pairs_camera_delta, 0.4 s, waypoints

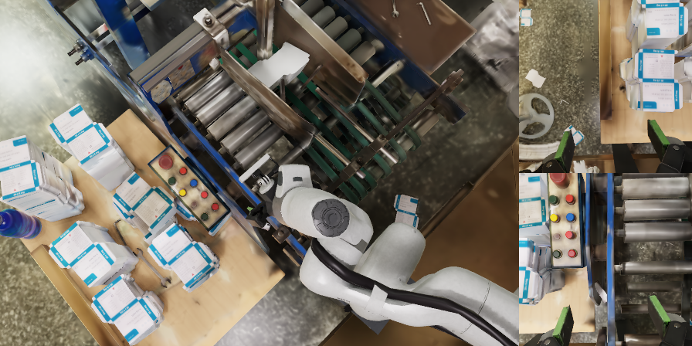R 8 59 1096, -35 -6 94, 66 -72 20, 88. L -417 470 983, -28 -2 96, 66 -73 18, 88. Camera 1468, 0 -26 -97

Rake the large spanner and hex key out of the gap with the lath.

L: position x=-110 y=-70 z=+72 rotation rx=-15.7 ry=+15.6 rz=-1.4 grip=-7
